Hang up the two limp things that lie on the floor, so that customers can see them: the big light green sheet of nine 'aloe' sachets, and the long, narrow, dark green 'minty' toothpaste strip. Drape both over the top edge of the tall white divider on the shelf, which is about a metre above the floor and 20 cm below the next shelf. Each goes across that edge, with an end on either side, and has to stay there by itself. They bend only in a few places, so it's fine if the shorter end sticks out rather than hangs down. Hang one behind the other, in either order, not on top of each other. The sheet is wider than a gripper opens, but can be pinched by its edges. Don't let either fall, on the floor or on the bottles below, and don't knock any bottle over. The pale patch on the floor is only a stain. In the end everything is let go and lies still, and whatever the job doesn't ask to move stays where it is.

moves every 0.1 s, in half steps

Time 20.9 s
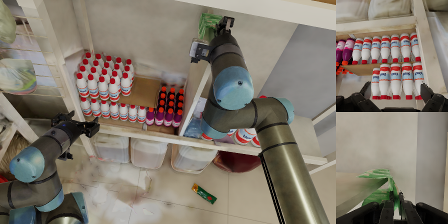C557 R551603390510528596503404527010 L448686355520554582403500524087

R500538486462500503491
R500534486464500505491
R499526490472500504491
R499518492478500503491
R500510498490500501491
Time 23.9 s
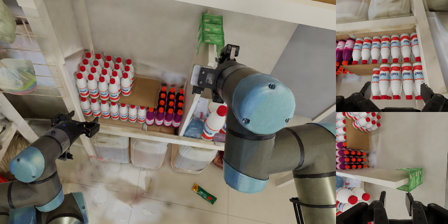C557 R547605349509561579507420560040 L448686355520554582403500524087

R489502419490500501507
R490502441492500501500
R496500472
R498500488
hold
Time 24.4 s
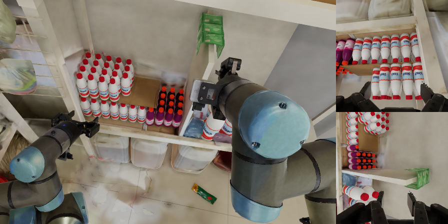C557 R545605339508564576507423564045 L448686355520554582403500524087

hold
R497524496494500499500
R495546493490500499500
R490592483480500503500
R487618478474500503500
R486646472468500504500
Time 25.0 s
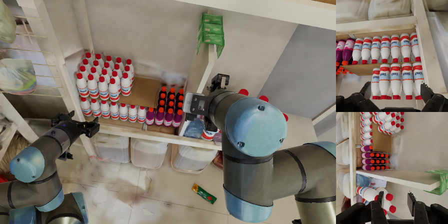C557 R544623336507574567508432573045 L448686355520554582403500524087

R486650474466500502500
R488656471466500504500
R490656473466502504500
R499656474468504504500
R505654477470504504500
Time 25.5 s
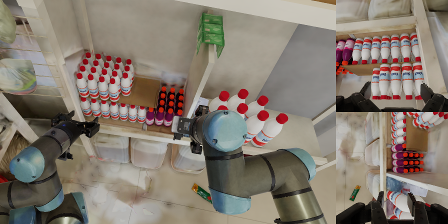C557 R542659330505589545511454588045 L448686355520554582403500524087

R516654480474506503500
R522652481476508505500
R532650482478510505500
R540650483480512505500
R549650486482514504500
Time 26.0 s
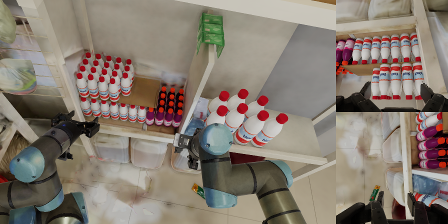C557 R549694326504596528519471594045 L448686355520554582403500524087

R551648487482514504500
R553648487485514506500
R555648487484514504500
R555648487484514504500
R555648489482514504500
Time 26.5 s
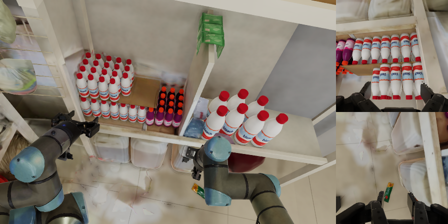C557 R561728323503599515531484594045 L448686355520554582403500524087

R553648487485514506500
R555648489486514504500
R553646489488514504500
R553646491488512504500
R554644493490510503500
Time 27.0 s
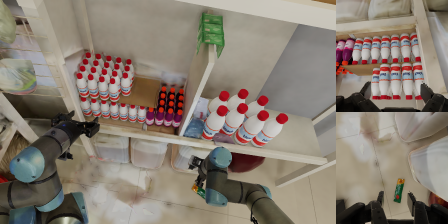C557 R573762321501600505541495591045 L448686355520554582403500524087

R554644495490510503500
R554642495492510501500
R552642495494510501500
R552642497496508501500
R553640501498506500500
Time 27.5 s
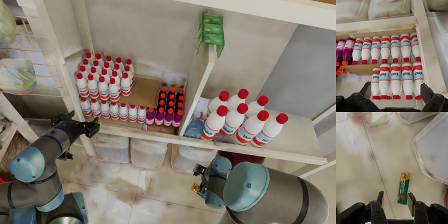C557 R586795320500600500548500588045 L448686355520554582403500524087

R553640503498506500500
R553638503
R553640503500506500500
R553638503500506500500
R551632501500506500500
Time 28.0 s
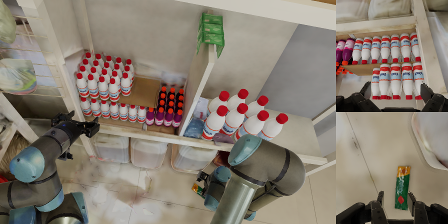C557 R598827321500600500552500585045 L448686355520554582403500524087

R547624502500506500500
R534594502
R524568501
R512530500
R506514499
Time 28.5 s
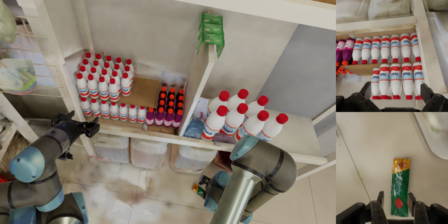C557 R605844322500600500554500584045 L448686355520554582403500524087

hold
hold
R502516498
R502530498500502500500
R505560493
R507580491500504500500
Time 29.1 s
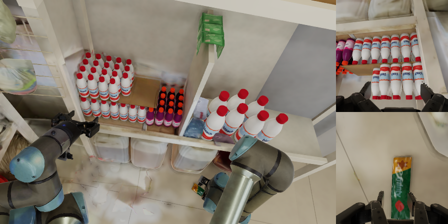C557 R605851321500600500555499584045 L448686355520554582403500524087

R507582491
R505568493498504500500
R502546498
R502536498
R500522498
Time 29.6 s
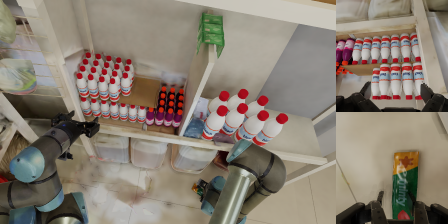C557 R606863320500600500557500582045 L448686355520554582403500524087

R500518498
R500508498
R500504498
hold
hold
hold
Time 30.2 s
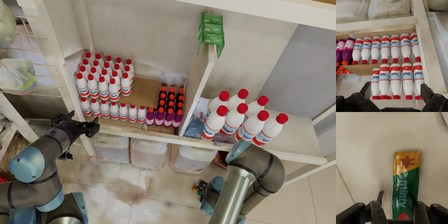C557 R606865320500600500557500582045 L448686355520554582403500524087

R500502498500500500460
R500502498500500500460
R500502498500500500460
R497502496500500502470
R496496499500500502479
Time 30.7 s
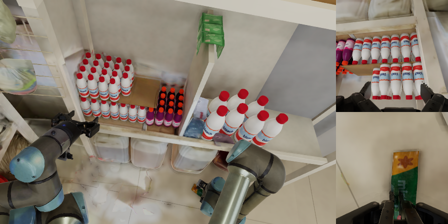C557 R606864320500600500557500582009 L448686355520554582403500524087

R498500502500500500491
R498490500500500500491
R501494506500500500491
R500494502
R501498504
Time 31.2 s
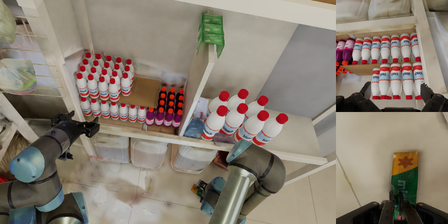C557 R606864319500600499557501582009 L448686355520554582403500524087

R501498506
R501498506
R501498506
hold
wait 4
R500484500
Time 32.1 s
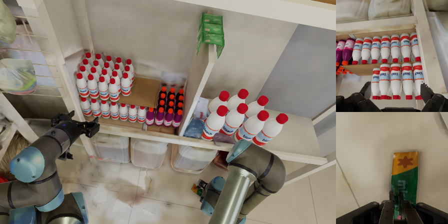C557 R606863320500600500557500582009 L448686355520554582403500524087

R500466500
R500432498
R500412498
R496388499502498500491
R492380499502496500491
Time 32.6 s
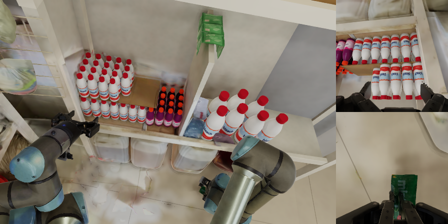C557 R605845320500600500556500583009 L448686355520554582403500524087

R475368497502488500491
R461362497502482498491
R447356497504474497491
R441354496506472497491
R439352496506472499491
